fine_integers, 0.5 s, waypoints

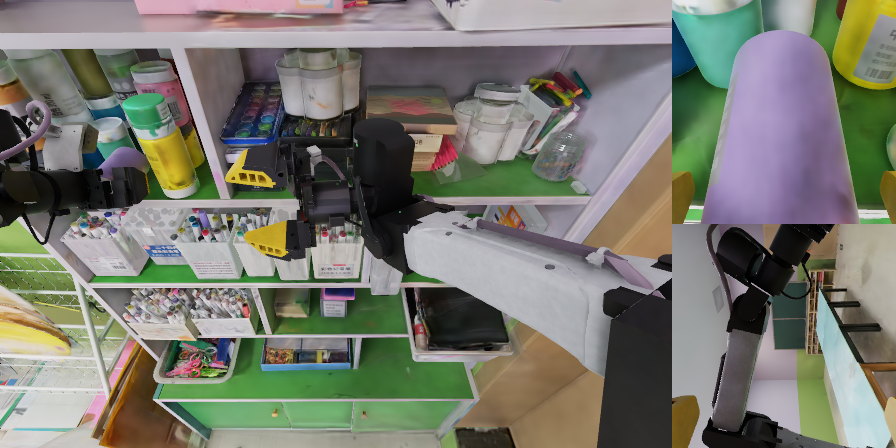R 370 126 362, -9 100 -1, -2 -1 -100, 94. L 513 411 297, 85 0 -52, 2 -100 3, 93. Camera 72 8 617, 73 0 -69, 0 -100 -1
37030,12585,36205,-15801,-586,874,9400,51306,41070,29748,27252,447,15299,9339

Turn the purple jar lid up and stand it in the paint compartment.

37029,12585,36226,-15797,-596,866,9400,51302,41428,29829,27431,579,15349,5336
